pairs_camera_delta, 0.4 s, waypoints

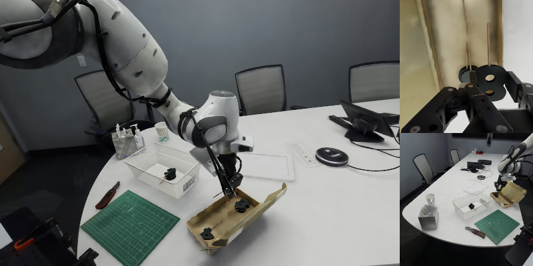R 98 191 728, 10 88 46, -51 -35 78, 42. Camera 631, -9 -88 -46

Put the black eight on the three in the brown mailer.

position x=+55 y=+62 z=+38 rotation rx=-0.5 ry=+1.2 rz=+1.1 grip=-40
